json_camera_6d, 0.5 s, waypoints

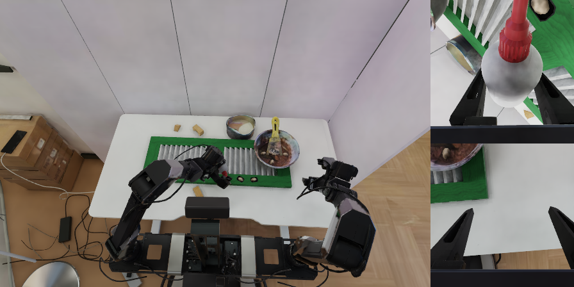R 405 148 922, 9 -5 99, 99 10 -9, 97. L 20 97 1052, 41 -2 91, -66 68 32, 55. Camera 1054, -2 -53 -85
{"right": {"position": [0.405, 0.148, 0.922], "rotation": [0.091, -0.994, -0.061, 0.992, 0.096, -0.086], "gripper": 0.097}, "left": {"position": [0.020, 0.097, 1.052], "rotation": [0.626, 0.733, -0.266, -0.662, 0.680, 0.316], "gripper": 0.055}}

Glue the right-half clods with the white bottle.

{"right": {"position": [0.404, 0.148, 0.922], "rotation": [0.091, -0.994, -0.062, 0.992, 0.096, -0.086], "gripper": 0.098}, "left": {"position": [0.015, 0.158, 1.036], "rotation": [0.582, 0.170, -0.795, -0.392, 0.915, -0.092], "gripper": 0.015}}
